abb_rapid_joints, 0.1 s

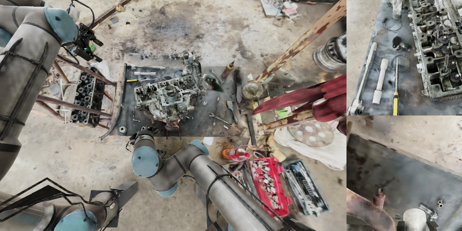R joints 126 -82 128 -168 -96 10, 388 105 140, 49 22 -84, -41 91 0, 25. L joints 89 -62 65 -98 -118 -100, 710 297 306, 7 -48 -88, -99 -13 0, 87. Camera 256 -36 792, 31 -1 -95, 2 -100 2
T_ROB_R: MoveAbsJ [126.0,-82.1,128.3,-168.0,-96.2,10.0], vmax, fine, tool0;
T_ROB_R: g_MoveTo 24.8;
T_ROB_L: MoveAbsJ [88.7,-62.2,65.3,-98.2,-118.4,-99.9], vmax, fine, tool0;
T_ROB_L: g_MoveTo 87.4;

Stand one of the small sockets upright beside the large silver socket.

T_ROB_R: MoveAbsJ [134.9,-64.0,119.8,-175.5,-107.9,28.2], vmax, fine, tool0;
T_ROB_R: g_MoveTo 0.0;
T_ROB_L: g_MoveTo 87.6;
